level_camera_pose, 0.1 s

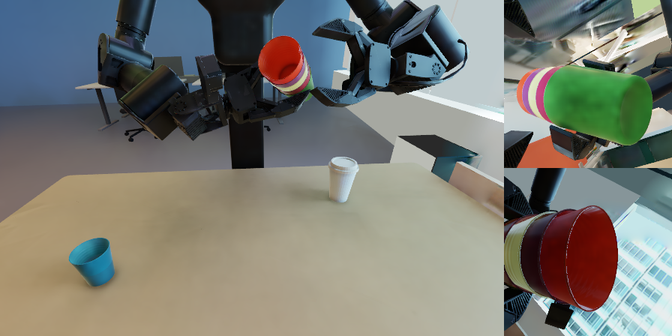R 100 56 524, 93 -25 25, 36 70 -62, 75. L 101 18 468, -95 -18 -24, -6 90 -44, 103. Camera 466, -1 45 89, 100 3 0
R525514381593475525536570438075 L525505367405482476494590456103

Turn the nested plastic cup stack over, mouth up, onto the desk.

R525520382596483522528569433063 L533506369405484474495591460103
